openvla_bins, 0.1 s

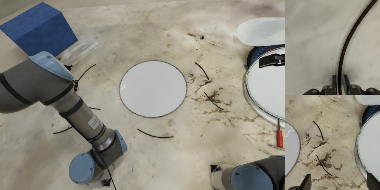R 471 -107 518, 14 1 99, 99 3 -14, 88. L -508 -40 1076, 10 50 86, 97 -25 3, 15. Camera 873, -10 -49 -86

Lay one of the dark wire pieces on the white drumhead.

128 128 128 128 128 128 255 127 126 125 128 128 128 0
